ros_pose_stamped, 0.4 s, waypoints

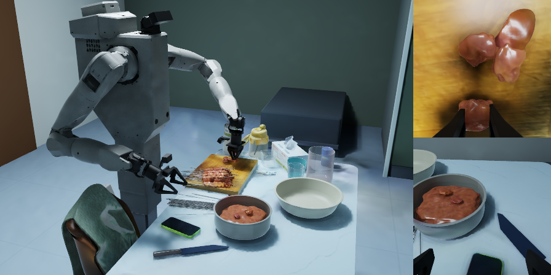R 381 -349 189, 94 -1 -34, -1 -100 2, 89. L 416 295 58, -4 0 -100, 18 98 -1, 22. Camera 976 -1648 915, -33 88 -34, 94 35 0
right_pose: {position: {x: 0.3809, y: -0.3494, z: 0.1892}, orientation: {x: 0.818, y: 0.001, z: 0.575, w: 0.009}}
right_gripper: {position: 0.0889}
left_pose: {position: {x: 0.4160, y: 0.2946, z: 0.0583}, orientation: {x: -0.092, y: -0.996, z: 0.002, w: 0.019}}
left_gripper: {position: 0.0222}

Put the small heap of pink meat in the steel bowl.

right_pose: {position: {x: 0.3803, y: -0.3487, z: 0.1864}, orientation: {x: 0.818, y: 0.001, z: 0.575, w: 0.008}}
left_pose: {position: {x: 0.4664, y: 0.1769, z: 0.1437}, orientation: {x: 0.096, y: -0.994, z: 0.025, w: 0.048}}
left_gripper: {position: 0.0172}
